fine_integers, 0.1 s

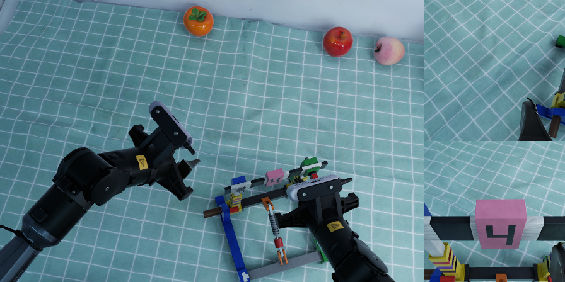R 286 -118 232, 75 33 -58, 41 -91 1, 1. L 290 96 297, 54 -44 -72, -68 -73 -6, 39. Camera -5 3 1022, 41 6 -91, 15 -99 0
28568,-11816,23228,-25763,-5559,-13392,135,28995,9608,29705,25193,-10313,10547,3872

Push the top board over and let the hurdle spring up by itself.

29044,-11649,23316,-25573,-5480,-13608,148,27371,16804,28210,26567,-7264,11354,3972
